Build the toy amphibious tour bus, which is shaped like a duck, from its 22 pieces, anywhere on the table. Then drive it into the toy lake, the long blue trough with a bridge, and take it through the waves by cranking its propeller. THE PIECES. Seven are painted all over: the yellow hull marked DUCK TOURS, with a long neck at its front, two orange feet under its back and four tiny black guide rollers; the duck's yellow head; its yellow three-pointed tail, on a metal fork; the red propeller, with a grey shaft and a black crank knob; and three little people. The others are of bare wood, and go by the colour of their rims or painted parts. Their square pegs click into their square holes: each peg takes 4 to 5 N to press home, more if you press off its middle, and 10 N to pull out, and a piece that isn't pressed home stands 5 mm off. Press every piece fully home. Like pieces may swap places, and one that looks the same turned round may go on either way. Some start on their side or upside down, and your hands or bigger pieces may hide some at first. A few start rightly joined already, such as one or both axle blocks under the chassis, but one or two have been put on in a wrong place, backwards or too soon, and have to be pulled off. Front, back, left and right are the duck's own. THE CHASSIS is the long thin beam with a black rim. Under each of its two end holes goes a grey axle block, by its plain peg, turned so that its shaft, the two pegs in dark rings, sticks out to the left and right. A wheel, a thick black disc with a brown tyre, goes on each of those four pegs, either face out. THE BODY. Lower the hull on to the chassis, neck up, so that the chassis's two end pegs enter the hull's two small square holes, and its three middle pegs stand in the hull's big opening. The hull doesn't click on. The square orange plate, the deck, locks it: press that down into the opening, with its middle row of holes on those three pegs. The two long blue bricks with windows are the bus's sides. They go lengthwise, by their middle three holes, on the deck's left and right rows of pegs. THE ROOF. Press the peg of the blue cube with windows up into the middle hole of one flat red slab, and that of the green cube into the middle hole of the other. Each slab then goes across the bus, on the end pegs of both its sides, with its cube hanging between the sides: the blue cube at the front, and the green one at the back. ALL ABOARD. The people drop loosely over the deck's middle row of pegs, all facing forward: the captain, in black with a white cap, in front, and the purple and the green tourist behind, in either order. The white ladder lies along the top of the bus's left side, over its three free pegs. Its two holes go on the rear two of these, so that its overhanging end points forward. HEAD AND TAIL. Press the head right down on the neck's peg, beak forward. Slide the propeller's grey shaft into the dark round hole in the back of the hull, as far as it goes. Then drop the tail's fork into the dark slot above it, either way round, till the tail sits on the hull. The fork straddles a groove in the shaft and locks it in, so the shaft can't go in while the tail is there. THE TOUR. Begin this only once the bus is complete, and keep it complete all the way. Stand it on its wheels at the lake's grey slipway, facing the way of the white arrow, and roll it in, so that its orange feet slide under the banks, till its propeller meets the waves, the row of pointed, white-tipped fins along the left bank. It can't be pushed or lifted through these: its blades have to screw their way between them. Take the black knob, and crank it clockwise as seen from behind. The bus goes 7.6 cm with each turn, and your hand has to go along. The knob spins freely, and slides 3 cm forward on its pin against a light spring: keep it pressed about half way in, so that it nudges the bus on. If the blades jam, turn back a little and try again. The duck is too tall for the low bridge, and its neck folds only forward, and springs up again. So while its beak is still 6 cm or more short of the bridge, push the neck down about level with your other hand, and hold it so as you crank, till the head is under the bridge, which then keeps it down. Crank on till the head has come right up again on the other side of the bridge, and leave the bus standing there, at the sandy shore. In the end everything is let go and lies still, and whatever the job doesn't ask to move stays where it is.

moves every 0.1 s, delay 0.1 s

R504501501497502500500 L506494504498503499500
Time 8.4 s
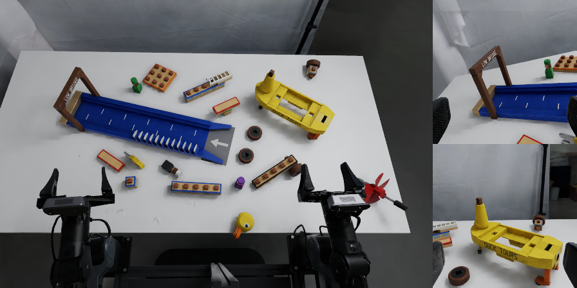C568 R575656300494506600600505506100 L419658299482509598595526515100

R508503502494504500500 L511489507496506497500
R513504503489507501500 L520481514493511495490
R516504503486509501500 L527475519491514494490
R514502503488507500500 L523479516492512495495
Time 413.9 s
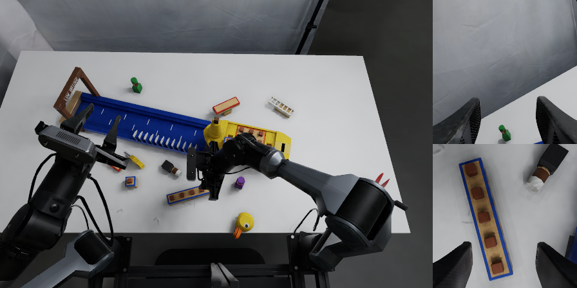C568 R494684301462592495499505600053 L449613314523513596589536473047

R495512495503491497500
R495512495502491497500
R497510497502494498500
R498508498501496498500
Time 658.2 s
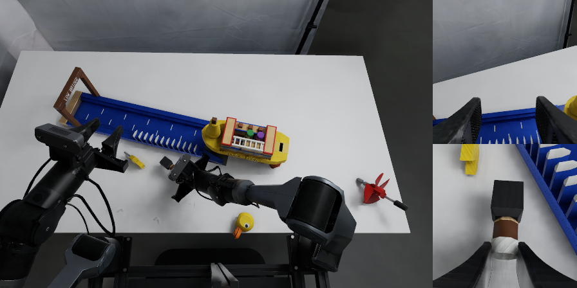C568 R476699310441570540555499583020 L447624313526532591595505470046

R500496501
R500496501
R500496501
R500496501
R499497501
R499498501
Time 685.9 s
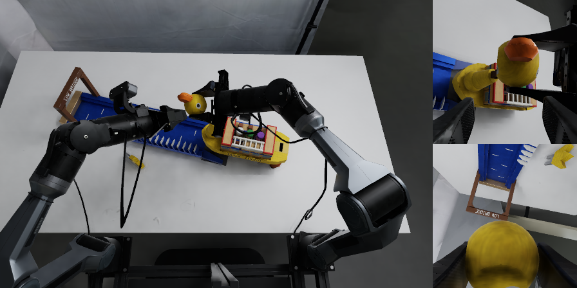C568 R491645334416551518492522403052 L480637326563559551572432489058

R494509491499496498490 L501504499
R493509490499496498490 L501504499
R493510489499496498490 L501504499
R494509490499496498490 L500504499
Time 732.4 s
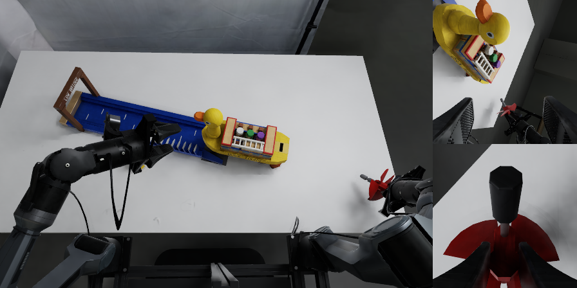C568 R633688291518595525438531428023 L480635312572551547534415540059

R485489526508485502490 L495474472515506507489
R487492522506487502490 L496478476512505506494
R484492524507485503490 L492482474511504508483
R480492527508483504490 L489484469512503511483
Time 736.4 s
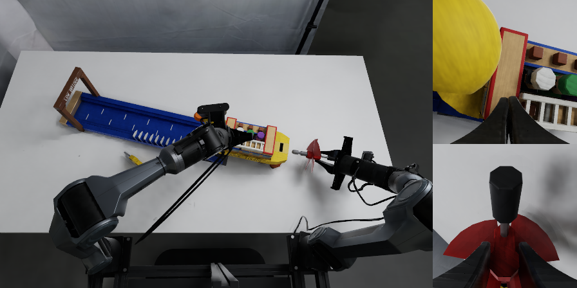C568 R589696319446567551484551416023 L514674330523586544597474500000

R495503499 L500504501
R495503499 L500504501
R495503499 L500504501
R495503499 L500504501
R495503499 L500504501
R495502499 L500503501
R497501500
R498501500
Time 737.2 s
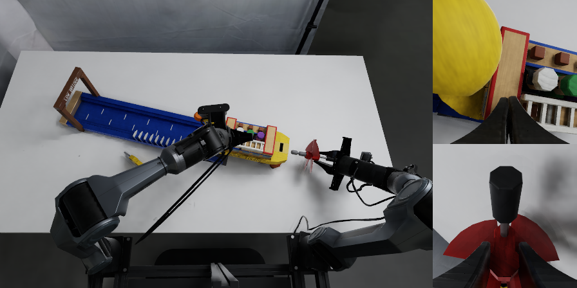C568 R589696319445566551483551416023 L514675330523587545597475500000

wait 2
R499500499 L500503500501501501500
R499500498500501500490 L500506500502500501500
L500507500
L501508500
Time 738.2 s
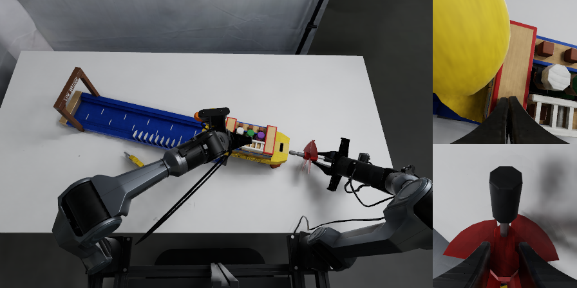C568 R587697319444566551481550415023 L514679330522586546597476499000

R496499502 L491521494494498506500
R497499502 L490524492493498507500
R497499502 L490524492493498506500
R498498502 L490523493494498506500
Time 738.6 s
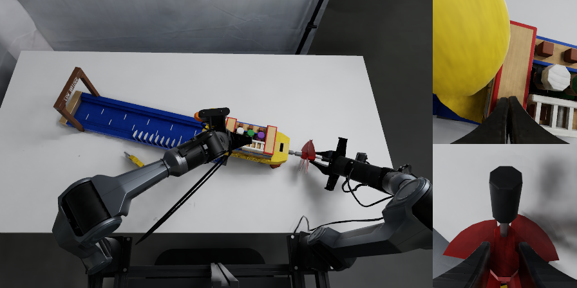C568 R585697319444566551481550415023 L514679330522586546597476499000

R497498501 L491523493494498506500
R497499501 L490523493494498506500
R496499502 L490523493494498506500
R495499502 L490523493494498506500
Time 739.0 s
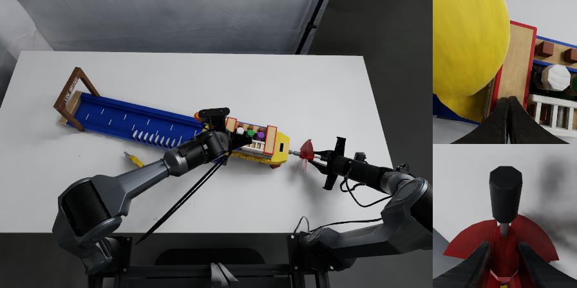C568 R584697320445566551481550415023 L514679330522586546597476499000

R493499502 L490523493494498506500
R492499502 L490523493494498506500
R491499502 L490523493494498506500
R490499503 L490523492493498506500
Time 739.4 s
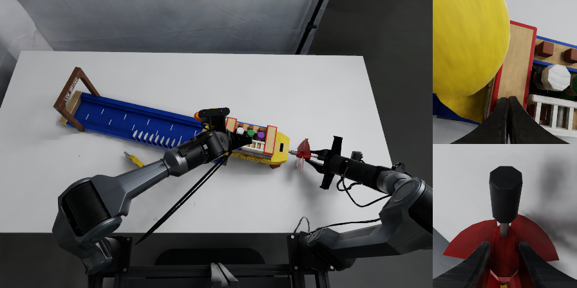C568 R581697320445566551481550415023 L514679330522586546597476499000

R490499503 L490523492493498506500
R489499503 L490523493494498506500
R489499503 L490523493494498506500
R489499503 L490523493494498507500
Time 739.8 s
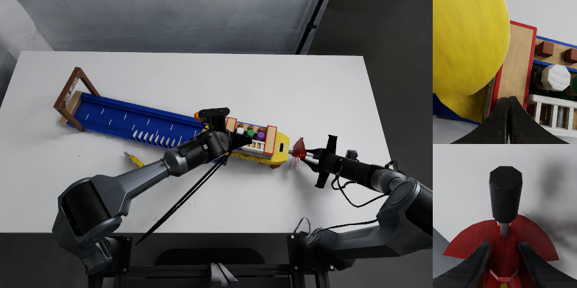C568 R578697321445566551482550415023 L514679330522586546597476499000

R490499502500500500490 L490523493494498506500
R490499502 L490523493494498506500
R489498502500499501490 L491523493494498506500
R488498501 L490523493494498506500
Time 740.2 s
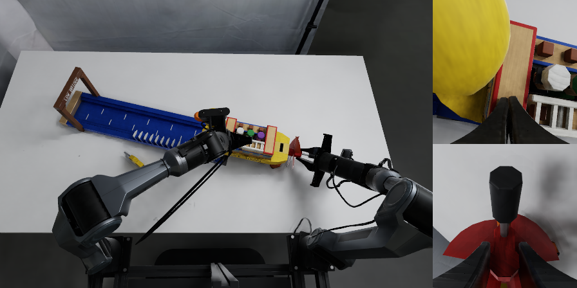C568 R574697322444566551482550415023 L514679330522586546597476499000

R491498500 L490523492494498506500
R489498500 L490523492493498506500
R486497500500498502490 L491523492493498506500
R486497500500498502490 L491523493494499506500
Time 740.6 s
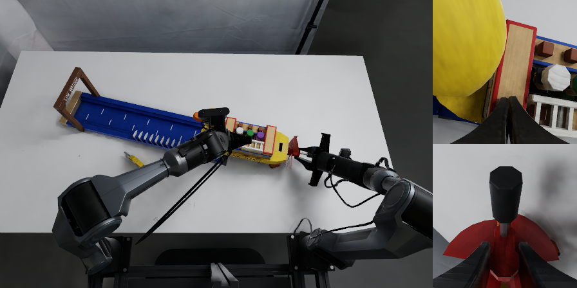C568 R573697322445566551482550416023 L513679330521586546597476499000

R485497499500498503490 L493523492494499506500
R484497499500498503490 L494523491494499505500
R485496499501498503490 L494523491494499505500
R487496498501497503490 L495523491494499505500
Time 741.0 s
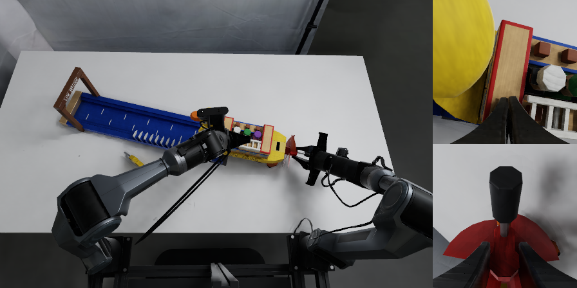C568 R571697323445566551482550416023 L512679331520587546597477500000

R490496497501497502490 L495523490494499505500
R491496497500497502490 L495523490494499505500
R491496497500497502490 L495523490494499505500
R491496498500497502490 L495523490494499505500
R491496497500497502490 L495523490494499505500
R491496497500497502490 L495523490494500505500
R491496497501497502490 L495523490494500505500
R491496497501497502490 L495523490494500505500
R491496497500497502490 L495523490494499505500
R491496497500497502490 L495523490494499505500
R491496497500497502490 L495523490494499505500
R491496497500497502490 L495523490494500505500
R491496497500497502490 L495523490494500505500
R491496498501497502490 L495523490494500505500
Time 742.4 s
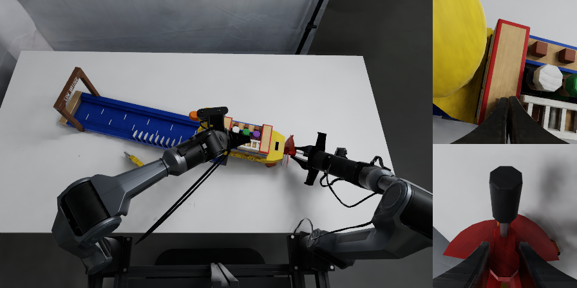C568 R570697323445566551481550416023 L512679331520587546597477500000

R492496498501498503490 L495523490494499505500
R493497498501498503490 L495523490494499505500
R493497497500498502490 L495523490493499505500
R493497498500498502490 L495523490494500505500
R493497498500498503490 L495523490494500505500
R493497498501498503490 L495523490493499505500
R493497498501498502490 L495523490494499505500
R493497497501498502490 L495523490494499505500
R493497497500498503490 L495523490493499505500
R493497498501498503490 L495523490494500505500
R493497498501498503490 L495523490494500505500
R493497498501498502490 L495523490494499505500
R493497498501498502490 L495523490494499505500
R493497498500498503490 L495523490493499505500
R497498498500498502490 L495523490494500505500
R501499498500499501490 L495523490494500505500
R505500498500500500490 L495523490494499505500
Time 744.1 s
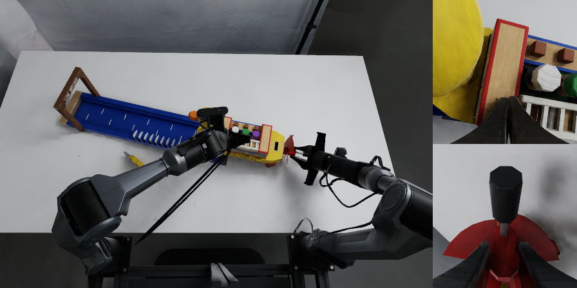C568 R570697323445566551482550416023 L512679331520587546597477500000

R508500499 L495523490494499505500
R507500499500500500523 L495523490493499505500
R505500500500500500523 L495523490494499505500
R504500500500500500518 L495523490494499505500
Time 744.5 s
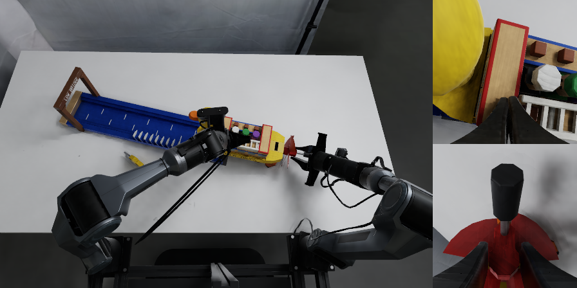C568 R570696322444566551482550415035 L512679331520586546597477500000

R506501502 L495523490493499505500
R507501502 L495523490494499505500
R508502502 L494523491494500505500
R508502502 L495523490493499505500
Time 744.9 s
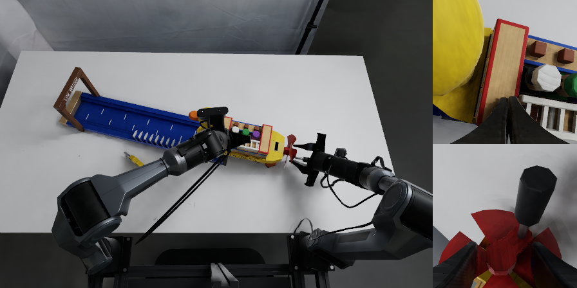C568 R570696322443565550483550415045 L512679331520586546597477500000

R510498500 L495523490494499505500
R513495497 L495523490494499505500
R517490493 L495523490493499505500
R520485491 L494523490494499505500
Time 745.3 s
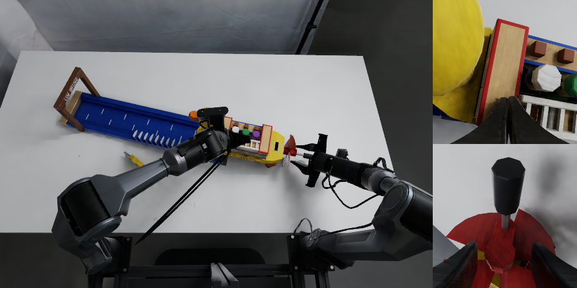C568 R571695321443565550482549415045 L512679331520586546597477500000

R521484490501502498500 L494523490494500505500
R520484489 L495523490493499505500
R517487492 L494523490494499505500
R515490494 L494523491494499505500
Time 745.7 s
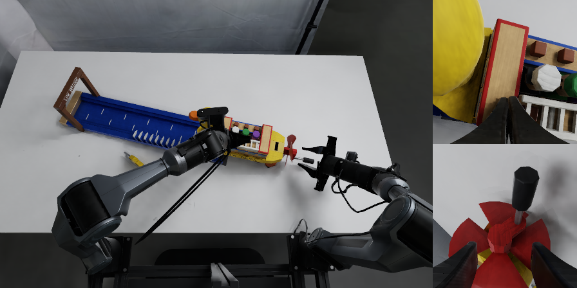C568 R575690317443565550482550415045 L512679331520586546597477500000

R512495498 L498515493496500503500
R511497500 L501507496498501501500
R510499502500502498500 L502503497499501500500
R510499503500502498500 L504498499500501499500
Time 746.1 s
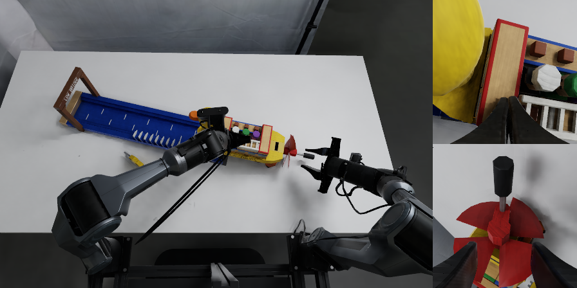C568 R576689315443565550482550415045 L513679331520586546597477500000

R509499503500502498500 L504494498
R509499503501502498500 L503490498
R508500502501502498500 L503485498
R508500502501502498500 L501484497
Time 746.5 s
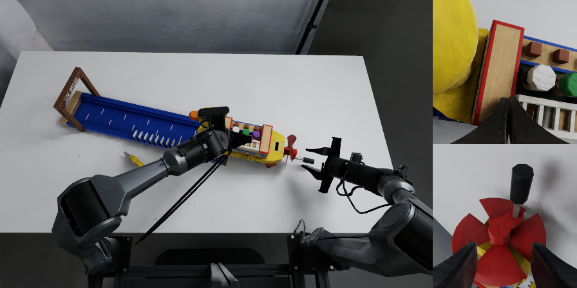C568 R576688315443565550482549415045 L514678331521586546597476499000

R508500502501502498500 L499484497
R508500502501502497500 L499485497
R508500503501502497500 L499485497
R507500502 L499486497
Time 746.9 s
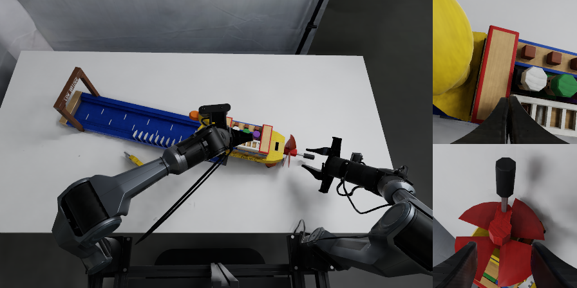C568 R576688315443565550482550415045 L514675331521586546597477499000

R507500502 L499486497
R507501502 L499485497
R507501502 L500486497
R507501502 L500488497
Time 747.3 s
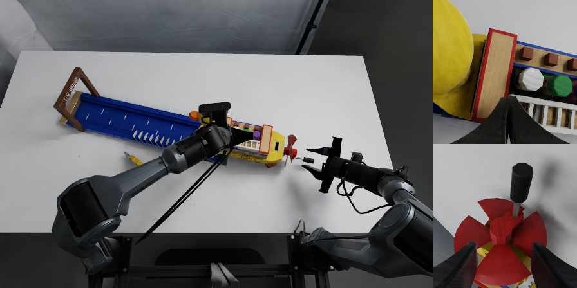C568 R576688315443565550482550415045 L514673331521587546597477500000

R507501502 L500490497
R507501502 L499491497
R507501502 L499491497
R507501502 L499491497
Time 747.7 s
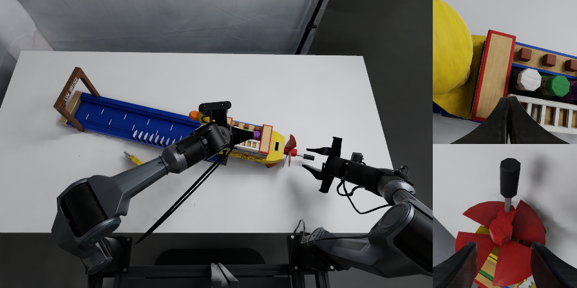C568 R577688315443565550482550415045 L514673331521587546597477500000

R506501502 L499491497
R504501501 L499492497
R503501501 L500493498
R502501501 L500496499
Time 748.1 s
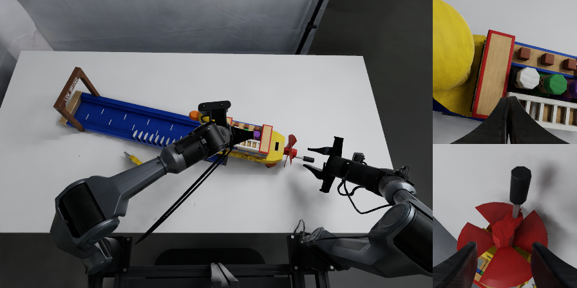C568 R578688316444565551481550415045 L514671330521587545597477500000

R502501501 L500497499
R502501501 L500498499
R502501501 L500498499
R502501501 L500498499
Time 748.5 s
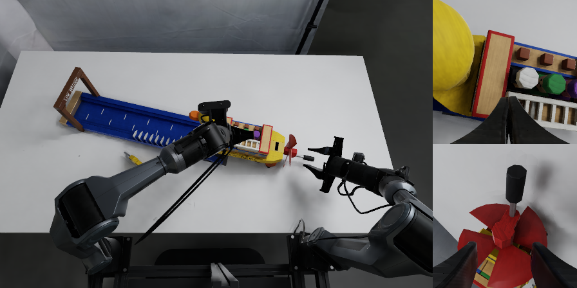C568 R578688316445566551481550416045 L514671330521587545597477500000

L500498499
L500498499
L500498499
L500498499
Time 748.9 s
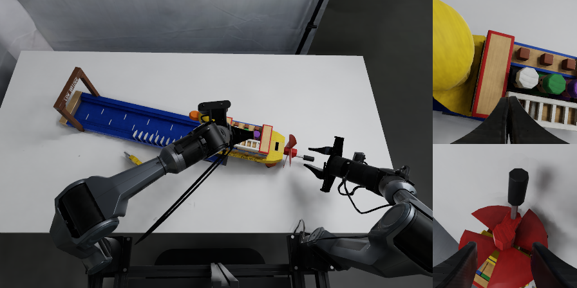C568 R578688316445566551482551416045 L514671330521587545597477500000

hold
hold
hold
hold
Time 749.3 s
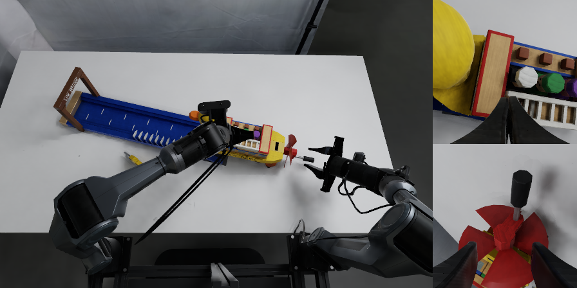C568 R578688316445566551482551416045 L514671330521587545597476500000

hold
hold
hold
hold
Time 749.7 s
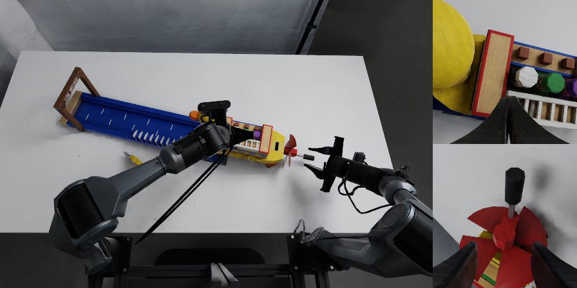C568 R578688316445566551482551416045 L514671330521587545597476500000

hold
hold
hold
hold
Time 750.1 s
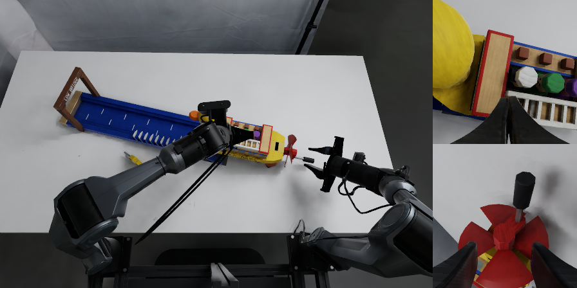C568 R578688316445566551482551416045 L514671330521587545597476500000

hold
hold
hold
hold
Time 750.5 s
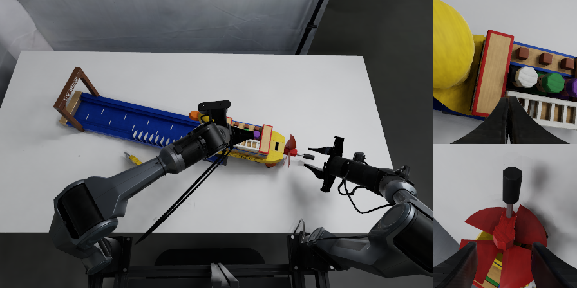C568 R578688316445566551482551416045 L514671330521587545597476500000

hold
hold
hold
hold
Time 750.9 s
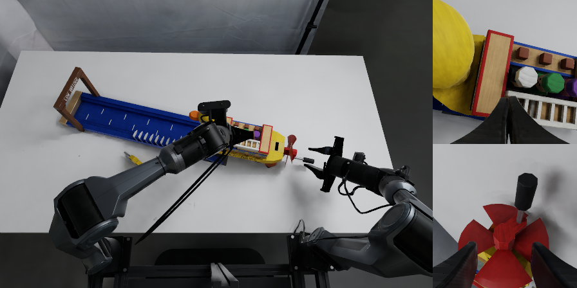C568 R578688316445566551482551416045 L514671330521587545597476500000

hold
hold
hold
hold
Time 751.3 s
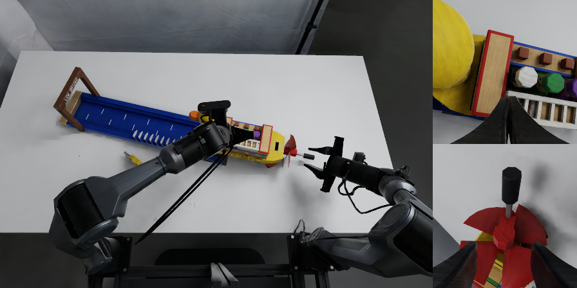C568 R578688316445566551482551416045 L514671330521587545597476500000

hold
hold
hold
hold
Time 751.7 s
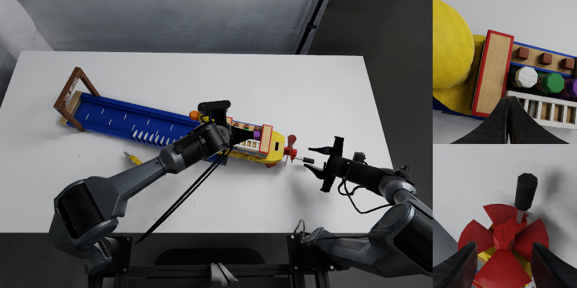C568 R578688316445566551482551416045 L514671330521587545597476500000

hold
hold
hold
hold
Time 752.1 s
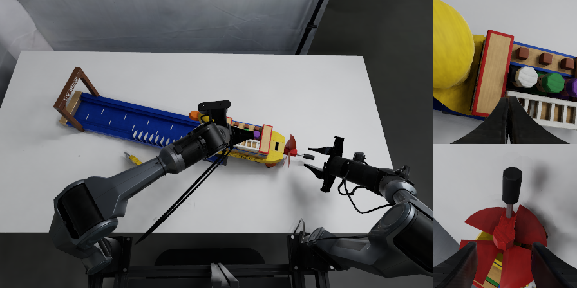C568 R578688316445566551482551416045 L514671330521587545597476500000

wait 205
R499494501502498498500 L502489506502499497500
R498489502504497495500 L503479511504498494500
R497482503507495491500 L502467516506497491500
R495478503508494489500 L500460520507497490500
R496479503508494489500 L499459521508497490500
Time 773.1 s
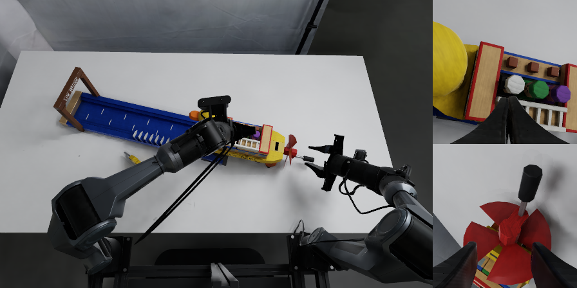C568 R578685317447567553488555418045 L515664332525584549596471499000

R495480503508494489500 L496458521508496490500
R495480503508493489500 L493458520508496490500
R495480504508493488500 L490457521508495490500
R497485503506495491500 L492468516507496492500
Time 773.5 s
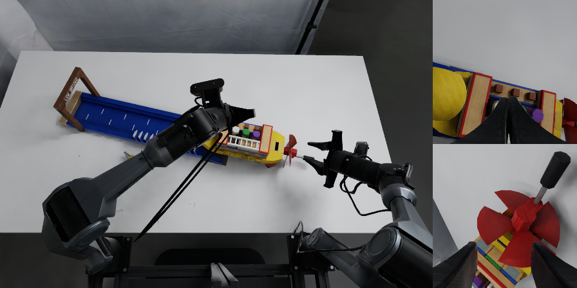C568 R576679318450567554502563423045 L514651338531576556592462501000

R496486503506495491500 L489468515507496492500
R495484504506494490500 L486466516507496492500
R493482504507493488500 L483460518508495491500
R496485504506495491500 L486468515507496493500
